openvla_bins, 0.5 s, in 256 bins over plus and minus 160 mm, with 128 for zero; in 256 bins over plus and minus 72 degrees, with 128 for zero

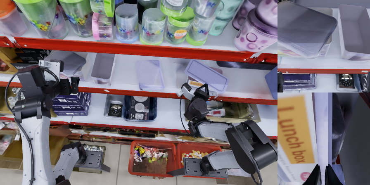R 334 -30 793, 53 -74 41, 1 -48 -88, 8. L -309 -58 666, 4 -43 90, 100 5 -2, 98. Camera 743, 3 -49 -87

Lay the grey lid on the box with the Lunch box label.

116 125 102 132 118 126 1 128 128 128 128 128 128 255
